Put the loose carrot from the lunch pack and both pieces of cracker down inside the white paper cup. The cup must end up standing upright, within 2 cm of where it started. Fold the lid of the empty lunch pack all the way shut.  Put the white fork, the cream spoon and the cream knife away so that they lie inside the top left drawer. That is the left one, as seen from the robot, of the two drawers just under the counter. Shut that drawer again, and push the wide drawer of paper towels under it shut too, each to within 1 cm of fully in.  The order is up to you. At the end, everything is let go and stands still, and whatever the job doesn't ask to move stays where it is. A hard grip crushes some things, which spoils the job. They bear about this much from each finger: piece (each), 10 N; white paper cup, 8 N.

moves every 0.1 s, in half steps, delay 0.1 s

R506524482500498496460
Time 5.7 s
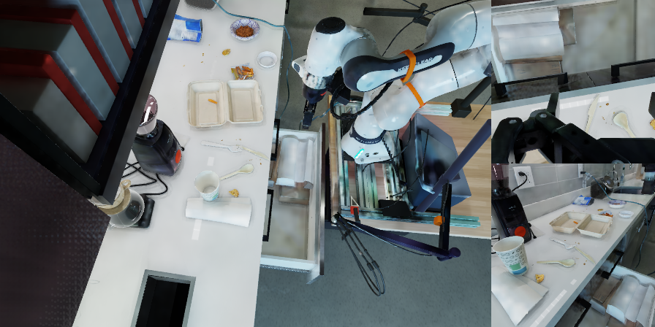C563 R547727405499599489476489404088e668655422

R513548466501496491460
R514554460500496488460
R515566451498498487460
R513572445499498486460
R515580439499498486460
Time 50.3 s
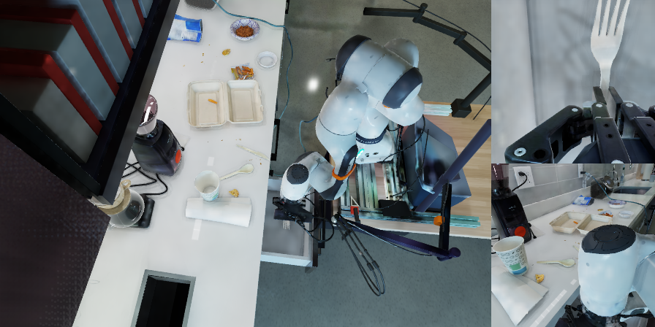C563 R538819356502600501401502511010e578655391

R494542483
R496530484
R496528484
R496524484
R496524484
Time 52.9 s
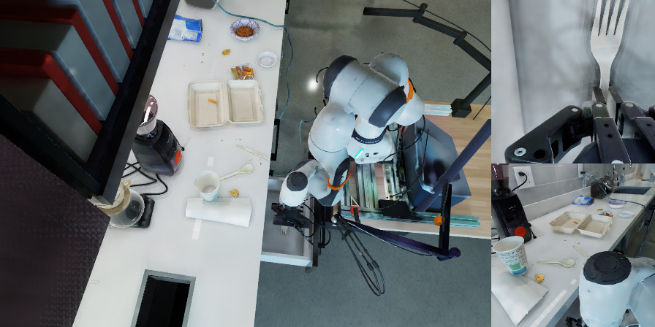C563 R537830354500600500401500511010e571664384

R500498500501500498517
R500500500501500498508
R502500501
hold
hold
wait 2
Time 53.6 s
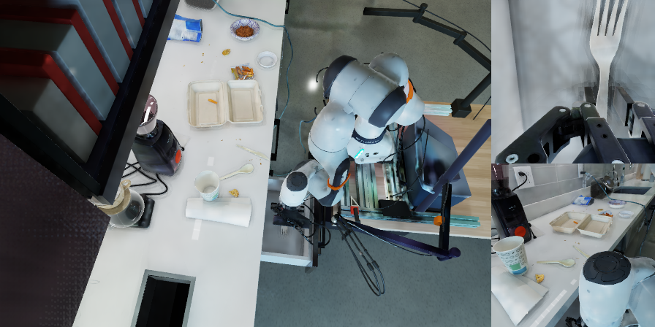C563 R537830354500600500401500511027e571664384

hold
hold
R500460500
R497424501
R497376501
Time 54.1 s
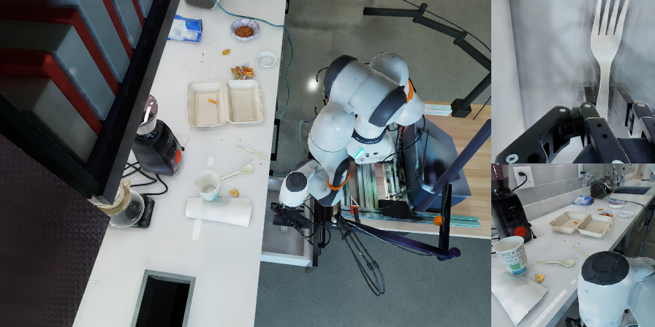C563 R537828353501600501401501512027e574661386

R501340503
R507320511
R516362516
R522364518
R521364519
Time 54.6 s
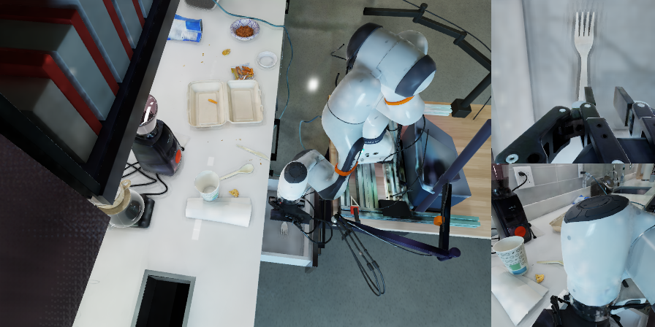C563 R535803352501600500401501513027e587647399

R515350518
R499360522498488503500
R487378530500478504500
R480418535500464504500
R474452536501454503500
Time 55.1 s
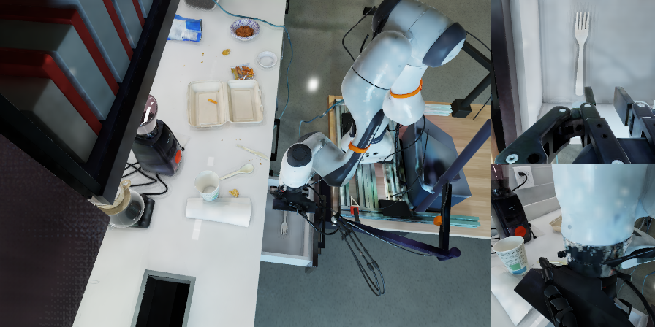C563 R533779354501600499400501505027e601640412

R468476535501446503500
R461488535502444504500
R455490534502442504500
R449490532502442504500
R444490532502442504500
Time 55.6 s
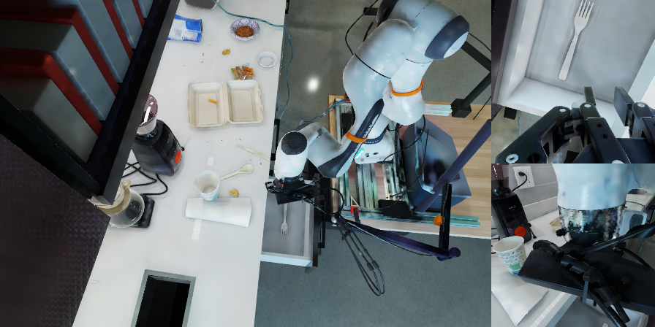C563 R528775358501600499404501473027e603639416

R443492534503440502500
R441494533503440502500
R441498533503440502500
R440500532503442502500
R440502532503442502500
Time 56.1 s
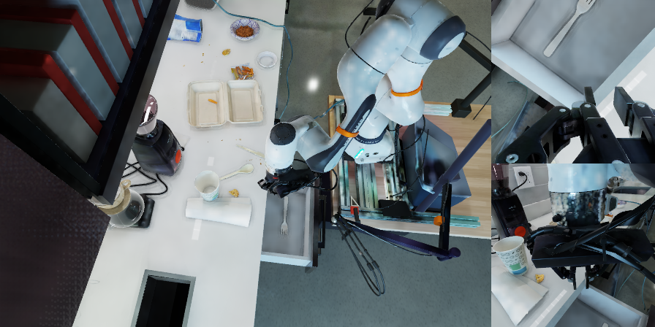C563 R520773364501600498420499441027e601639416

R441502530503442502500
R441502530503442502500
R442504528504442500500
R443504529504442500500
R443504527504442500500
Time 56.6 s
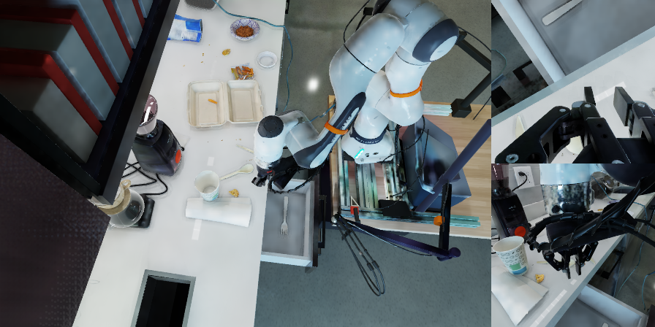C563 R512771368500600499445499416027e598639416

R443504527503442502500
R442502528502442501500
R443502529503442499500
R441502530503444499500
R437502528503444499500
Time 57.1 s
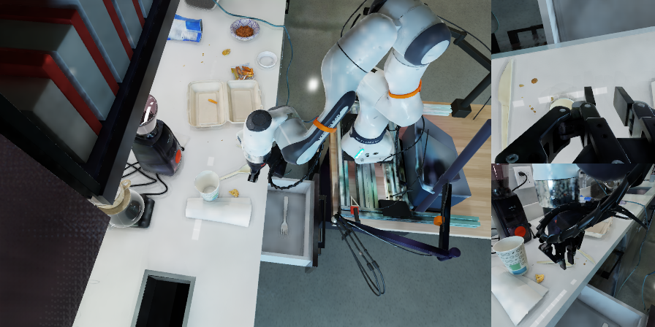C563 R504770373500600500475500403027e595640415

R437502528502444501500
R437502528500444500500
R451506520500460500500
R454506519501462498500
R458506517503464499500
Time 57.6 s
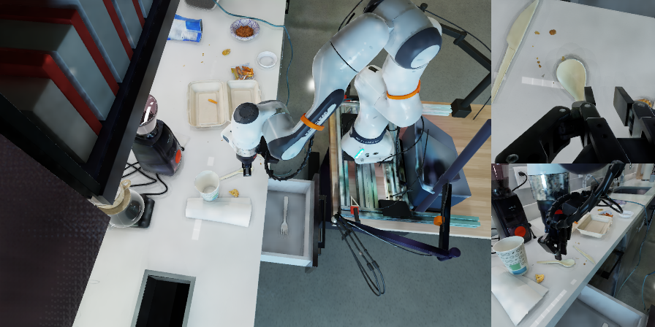C563 R495768378500600499508499400027e591642413

R458506517503466499500
R464508514502474501500
R469508514500478500500
R471508513500478500500
R470508512500478500500
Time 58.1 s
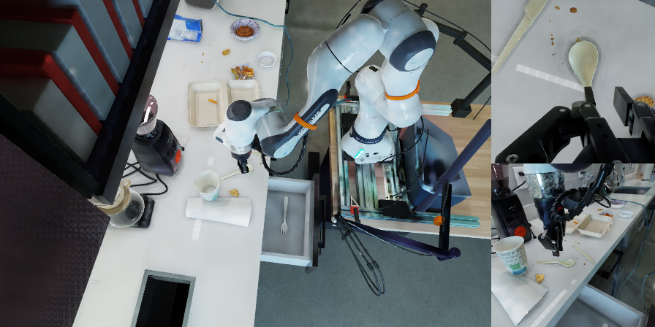C563 R491768380500600500525500403027e589642413

R470506512500478500500
R470506512500478500500
R473508510502482501500
R477508507502488501500
R481510505502492501500
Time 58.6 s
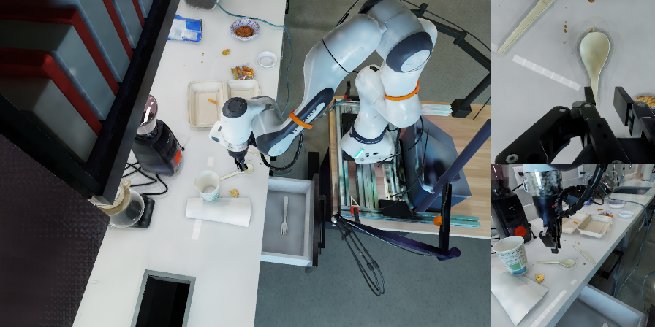C563 R488767381500600500535500406027e588643413

R484510504
R485510505
R485510505
R487510506
R488508505
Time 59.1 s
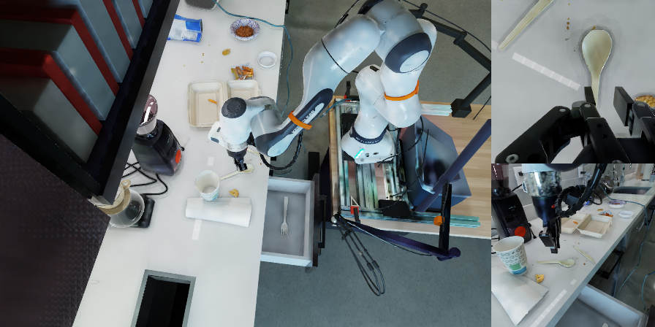C563 R488768381500600500537500407027e587643412

R491506504
R493504500
R497502498
hold
hold
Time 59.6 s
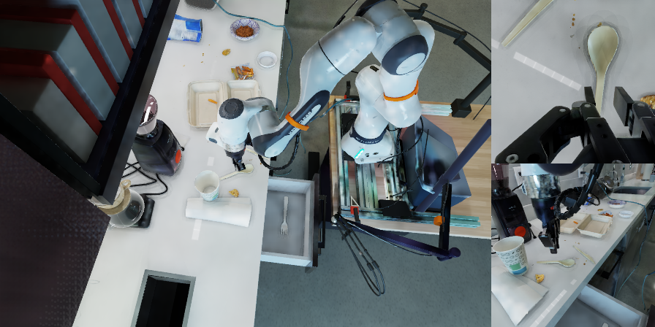C563 R486769382500600500537500407027e585644411

hold
R497520494
R495536493
R493540492
R493546492
R492542490
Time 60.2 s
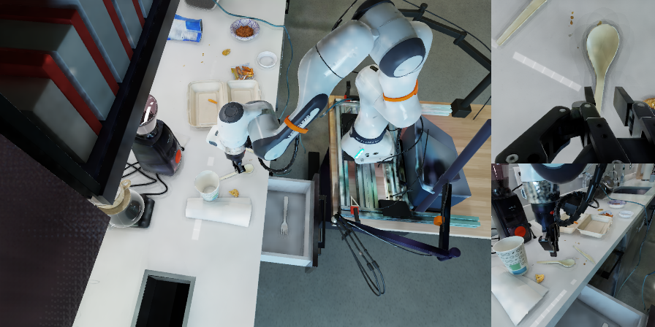C563 R486773381500600501538501408027e583645410

R492532493497504501500
R491526492
R490522494
R491520492
R491520492
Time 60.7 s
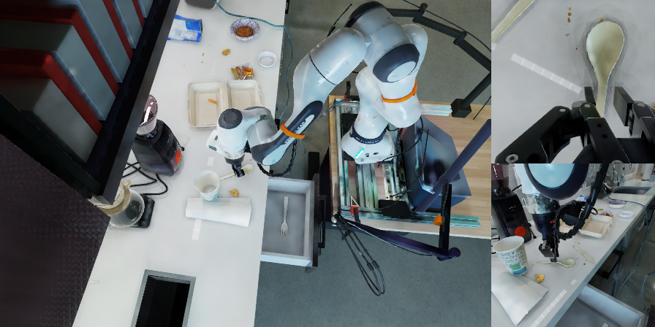C563 R486778380501600501537501407027e580647408

R491522492
R491522492
R492518493
R493512496
R493506496
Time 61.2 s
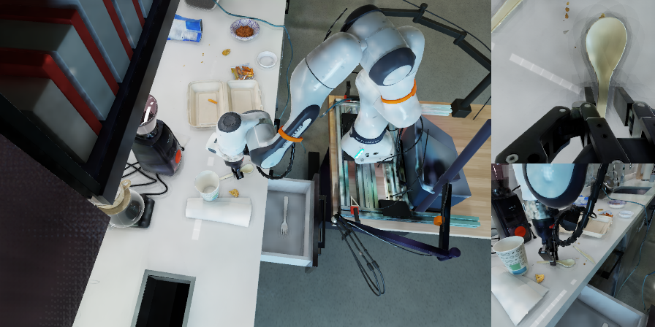C563 R485781380501600501537501407027e578648407

R495502497
R496502495
R496502495
R498502496
hold
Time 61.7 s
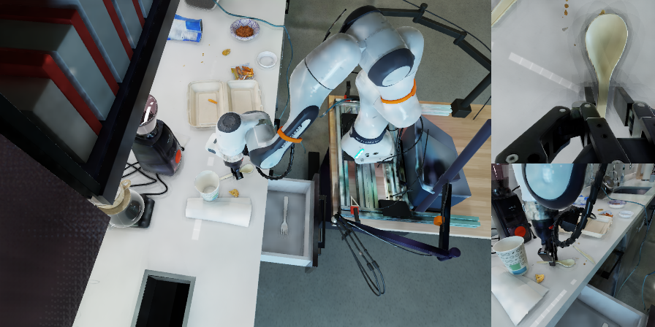C563 R484782379500600500537500407027e578649407

hold
hold
hold
hold
R502500501500500500472
R502500501500500500472
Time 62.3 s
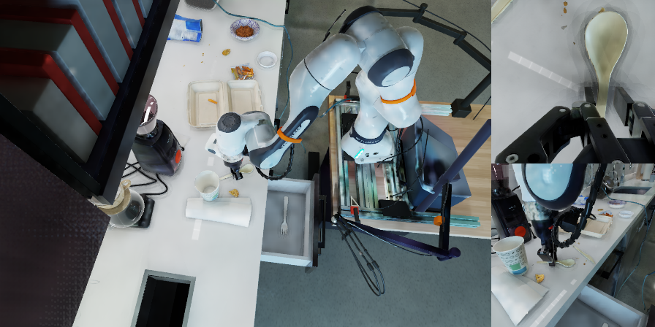C563 R484782379500600500537500407024e578649407

R502500501500500500476
R502500501500500500486
R502500501500500500489
R502500501500500500489
R502500501500500500489
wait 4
R507476504
R511452509
R532434509500506500490
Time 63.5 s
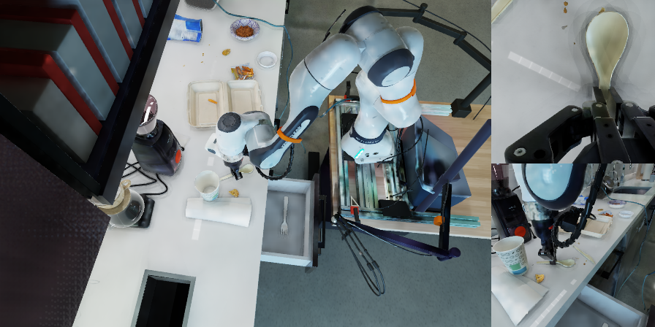C563 R484781379499600500537500407010e579648408

R555420513501512498490
R587432514502520497490
R611450512504528498490
R623468507505530496490
R627478500505530496490
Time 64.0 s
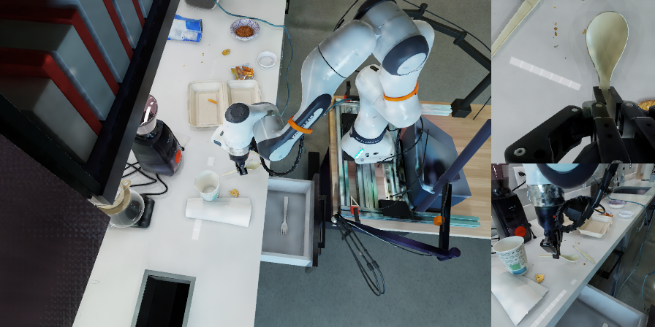C563 R493773380500600498526498403010e588643412

R626484495504530498490
R622484493504528500490
R590486497503522502490
R586486488502526504490
R584486479502534504490
